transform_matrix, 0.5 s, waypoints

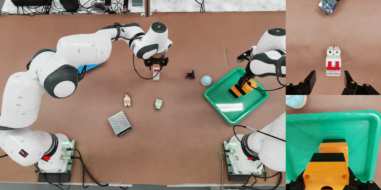R 339 -555 132, -20 -10 -97, 57 -82 -3, 73. L 456 -48 107, -2 -1 -100, 2 -100 1, 60. Camera -76 2 1064, 35 3 -94, 1 -100 -3
right matrix: 0.800 0.566 -0.201 0.339 0.556 -0.824 -0.105 -0.555 -0.225 -0.028 -0.974 0.132; gripper: 0.073
left matrix: 0.999 0.023 -0.024 0.456 0.023 -1.000 -0.010 -0.048 -0.024 0.010 -1.000 0.107; gripper: 0.060

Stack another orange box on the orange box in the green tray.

right matrix: 0.788 0.583 -0.198 0.352 0.566 -0.812 -0.143 -0.561 -0.244 0.000 -0.970 0.131; gripper: 0.033
left matrix: 1.000 0.013 0.002 0.461 0.013 -1.000 0.001 -0.054 0.002 -0.001 -1.000 0.094
